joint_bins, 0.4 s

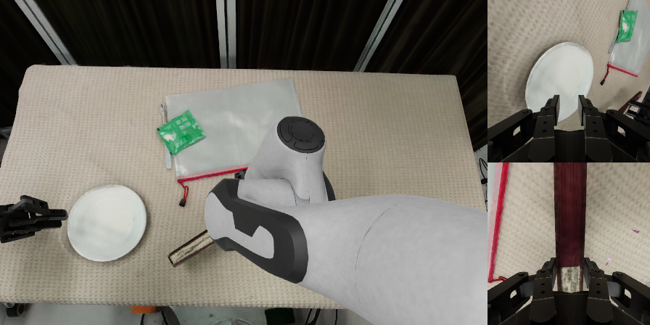R joints -5 5 32 -150 22 151 18, 365 -36 81, -12 19 -98, -82 -57 -1, 32. L joints 26 2 14 -152 -48 122 2, 331 365 106, 19 -66 -73, 43 -61 66, 24. Camera 188 -16 860, 35 -1 -94, 3 -100 2

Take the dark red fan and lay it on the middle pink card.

119 127 121 125 112 119 72 1 155 179 130 165 129 92 199 73
